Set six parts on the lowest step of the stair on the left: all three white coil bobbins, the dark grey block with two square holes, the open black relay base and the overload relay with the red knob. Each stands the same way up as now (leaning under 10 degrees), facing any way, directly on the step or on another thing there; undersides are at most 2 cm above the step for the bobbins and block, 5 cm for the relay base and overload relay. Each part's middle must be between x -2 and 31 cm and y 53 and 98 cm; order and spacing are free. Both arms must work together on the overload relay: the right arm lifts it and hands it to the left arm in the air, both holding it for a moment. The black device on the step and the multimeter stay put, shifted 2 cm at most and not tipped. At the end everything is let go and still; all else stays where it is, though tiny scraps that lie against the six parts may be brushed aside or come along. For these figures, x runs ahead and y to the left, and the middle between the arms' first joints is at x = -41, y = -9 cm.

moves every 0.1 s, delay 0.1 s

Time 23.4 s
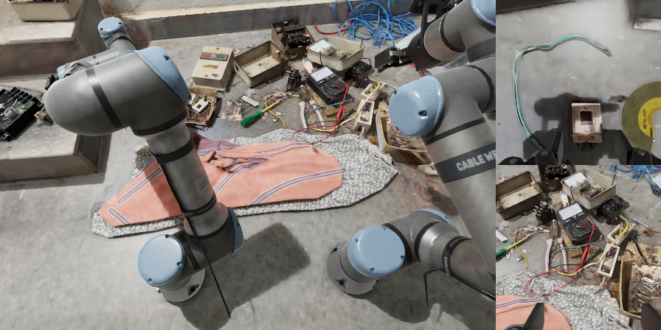C560 R586628387499585552600500502087 L395718445500600500504500600052

L503505501
L502502501
hold
hold
L499498500
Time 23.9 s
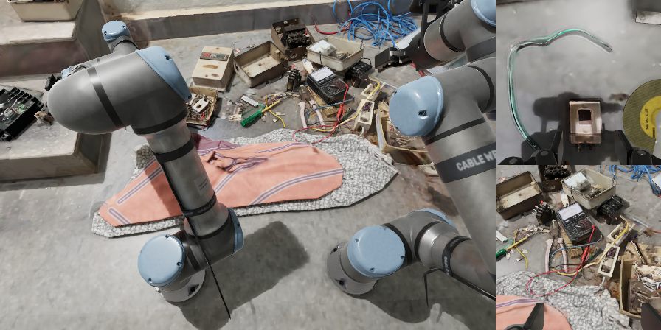C560 R586628387499585552600500502087 L397721446500600500503500600052

L499498500
L499498500
L499498500
L499498500
L499498500
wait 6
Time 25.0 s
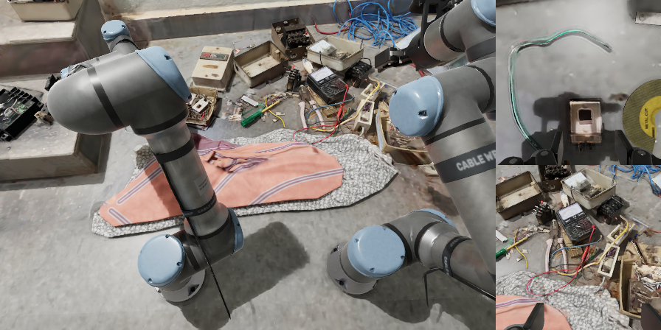C560 R586628387499585552600500502087 L396720446499600501504499600052

hold
L500512499500499500500
L500523499501498500500
L500532499
L500539498
L500538498
L500535498
L500529498
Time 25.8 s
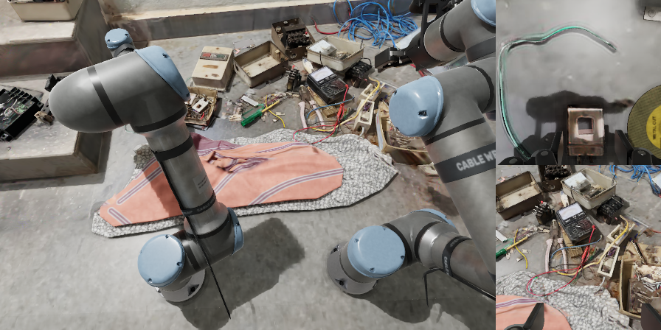C560 R586628387499585552600500502087 L396729446499600502502498600052

L501524498
L501517499
L501512499
L501508499499500499460
L501506499499500499460
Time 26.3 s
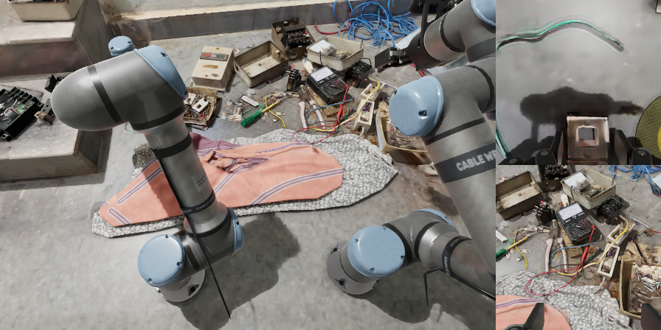C560 R586628387499585552600500502087 L396733446499600502502498600052

L501504499499500499460
L500503499
L500502499499500500460
L500501499500500500460
L500501499500500500460
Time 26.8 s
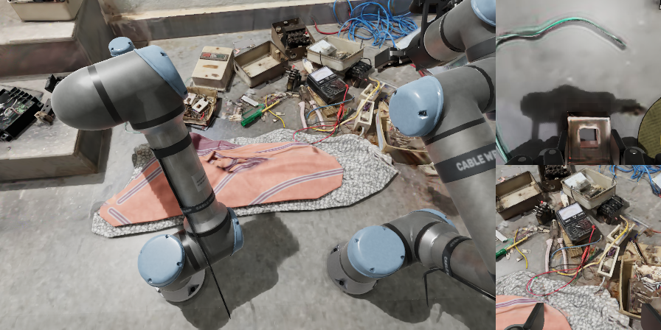C560 R586628387499585552600500502087 L396734445500600501502499600042

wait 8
L499487499
L498472499
L490449493500502500490
L482426489500503501490
L470413480500504501490
L460406473500505501490
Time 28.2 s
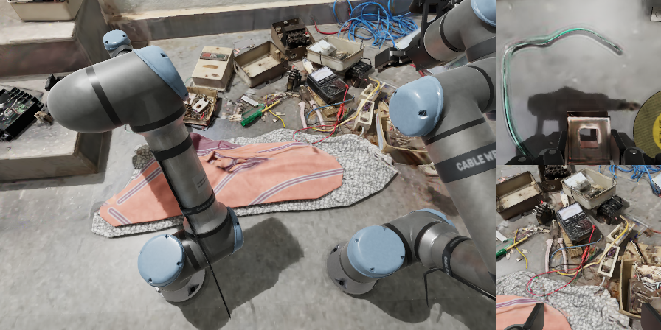C560 R586628387499585552600500502087 L394725444500600501503499600042

L450406465500505501490
L444407460500505500490
L435415453500506500490
L429423448500506500490
L422438443500506501490
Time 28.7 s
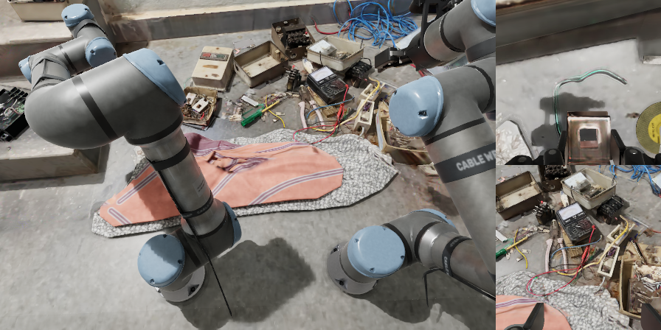C560 R586628387499585552600500502087 L377696432500600500509500600042

L416450439500505501490
L412465436500505501490
L409477434500505501490
L416496439500505501490
L424512444501504501490
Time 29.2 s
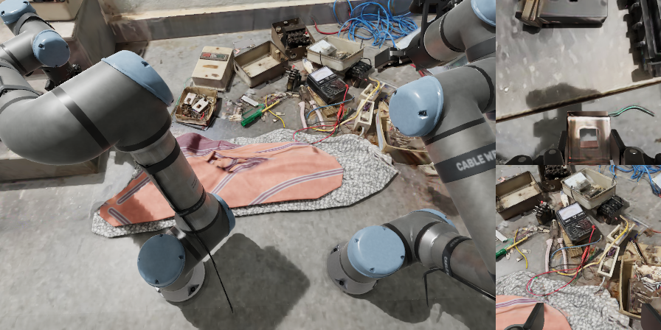C560 R586628387499585552600500502087 L354685415500600500514500599042

L444524459501503500490
L463532471
L479532483
L489529491
L495520496
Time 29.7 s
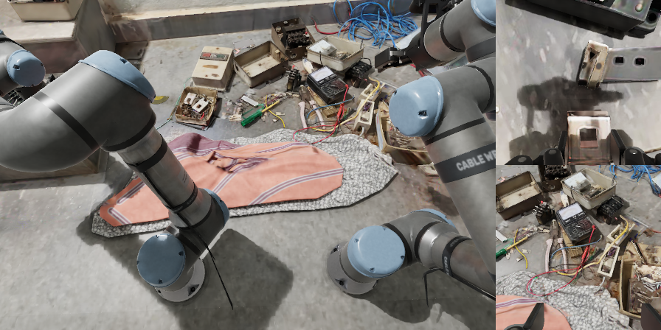C560 R586628387499585552600500502087 L339692403500600500517500599042

L498513498
L499507499
L500503499
hold
hold
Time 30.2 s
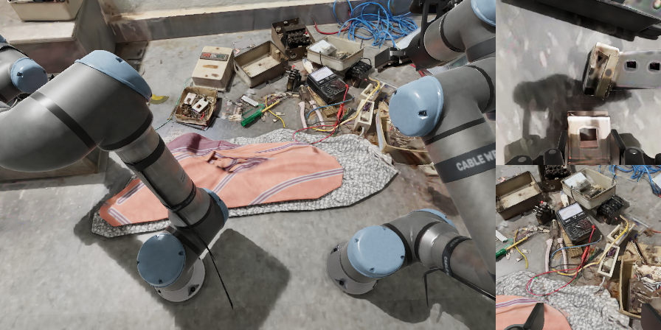C560 R586628387499585552600500502087 L338696403500600501517499599042

hold
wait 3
L500499500500500501514
L500499500500500501510
L500499500500500501510
L500499500500500500510
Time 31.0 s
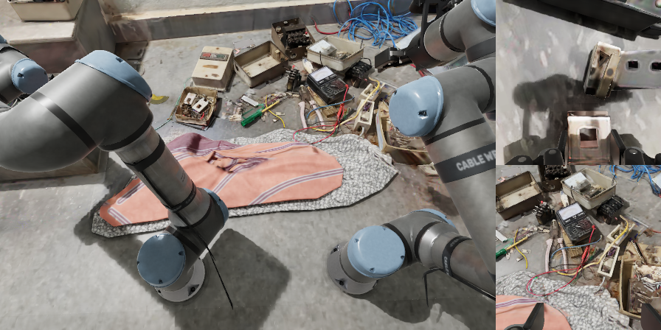C560 R586628387499585552600500502087 L338696402500600501517500599042

L500500501500500500510
hold
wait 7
L502487500500504500500
L503474501500507500500
L523468510500519500500
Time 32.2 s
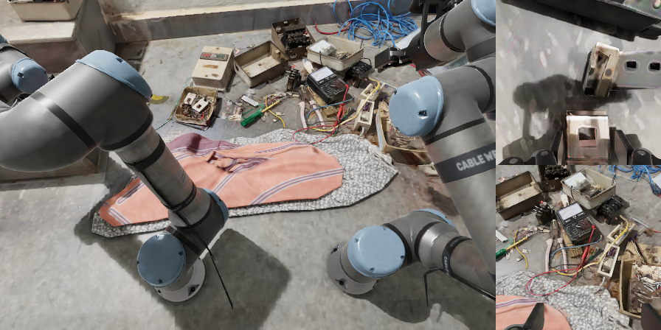C560 R586628387499585552600500502087 L338696403500600500518500598052

L543464518500529500500
L565478528500539501500
L581492535500545501500
L592506538500549501500
L597515540500551501500
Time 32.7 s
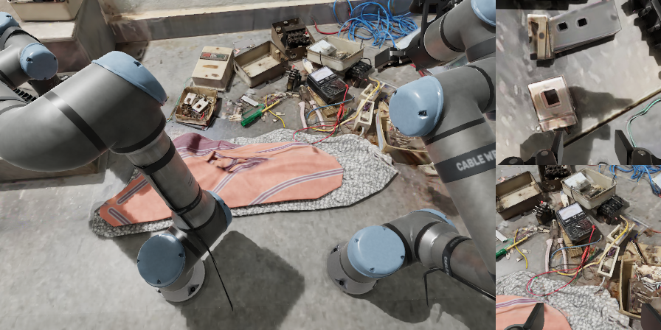C560 R586628387499585552600500502087 L351689409500600500547500588052

L600519541500552500500
L601521542500552500500
L601522542500552500500
L601523542501553500500
L601524542501553500500
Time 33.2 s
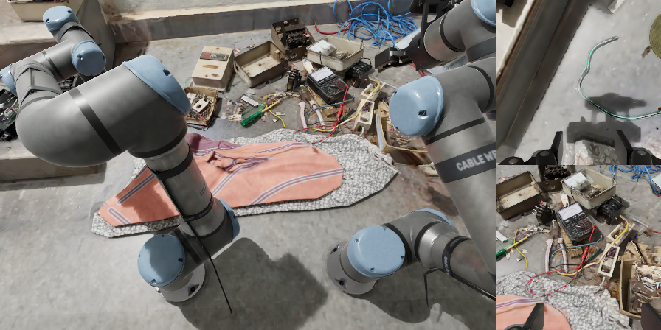C560 R586628387499585552600500502087 L381694422500600500586500552052

L602526542500553500500
L602525542500553500500
L602525542500553500500
L602525542500553500500
L601524543501553500500
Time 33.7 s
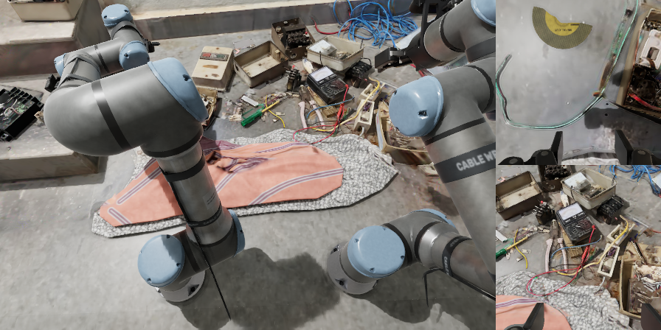C560 R586628387499585552600500502087 L414702437501600500600499493052

L600526542501552500500
L599528542501551500500
L582534535500540500500
L567540528500529500500
L544533518500518500500
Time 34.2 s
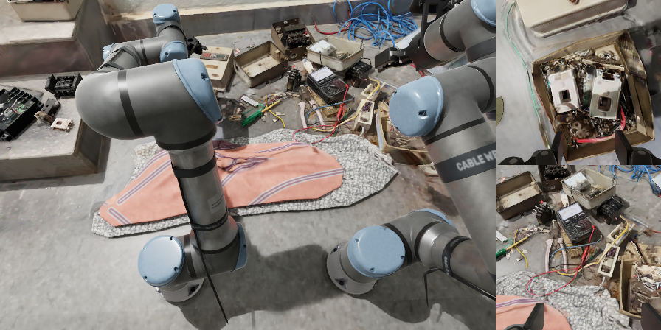C560 R586628387499585552600500502087 L440710448501600500586499449052

L527523511500510500500
L514513506500505500500
L507506503
L503503502
hold
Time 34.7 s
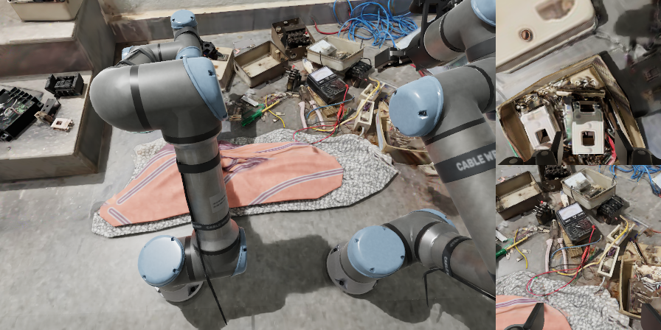C560 R586628387499585552600500502087 L449717452501600500580499440052

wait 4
L499510499
L500521498
L500530497
L500536497
L500535497
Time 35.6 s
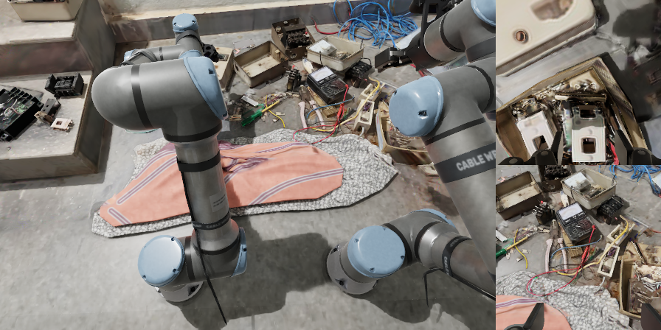C560 R586628387499585552600500502087 L449722452501600500579499439052

L500532498
L500526498
L499521499
L499514499
L499509499
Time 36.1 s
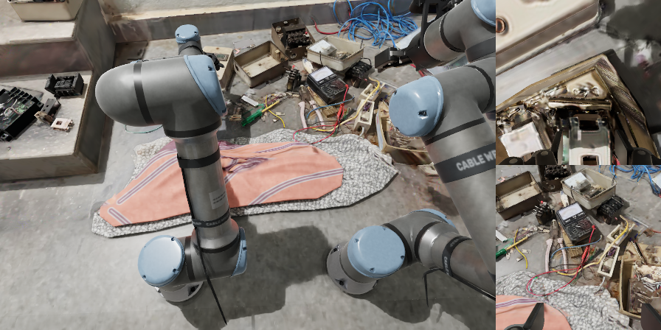C560 R586628387499585552600500502087 L449730452501600500579499439052

L500505498500500501460
L500503498500500501460
L500502498500500501460
hold
L500500499500500500460
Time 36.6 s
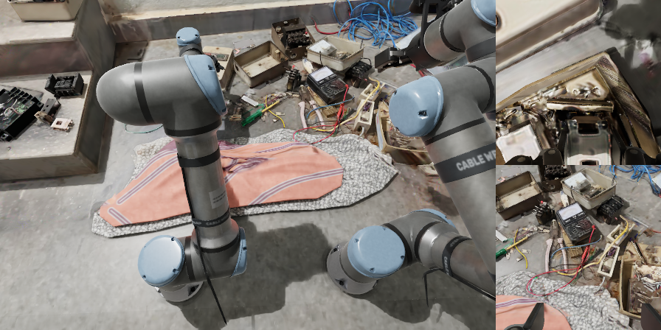C560 R586628387499585552600500502087 L449731452500600500579500439043

L500500499500500500460
L500500499500500500460
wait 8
L499486499499499500490
L497473499499498499490
L482454495499495499490
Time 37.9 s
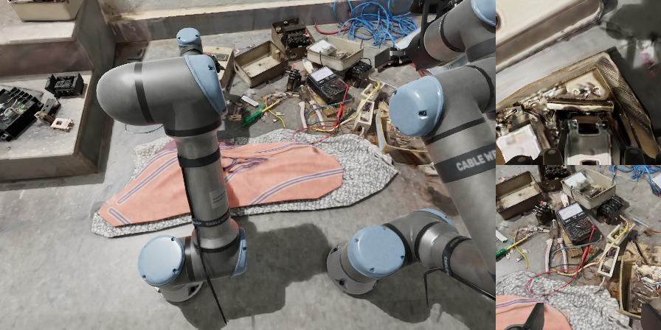C560 R586628387499585552600500502087 L449731451500600500579500439043

L466437494500493500490
L444433488501490500490
L427434483501489500490
L414439479501488500490
L407442476500488500490
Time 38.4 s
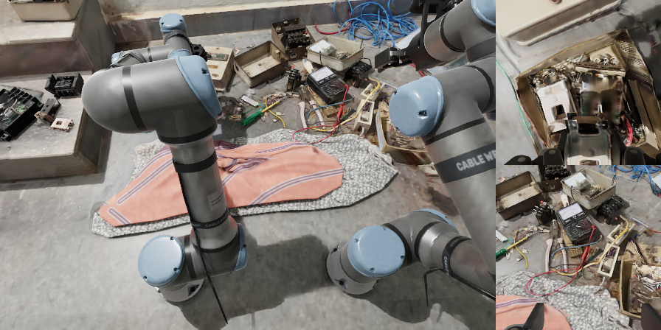C560 R586628387499585552600500502087 L437716448500600499584500446043

L403445475500487500490
L401446474500487500490
L400446474500487500490
L399446474501487500490
L399446473501488500490
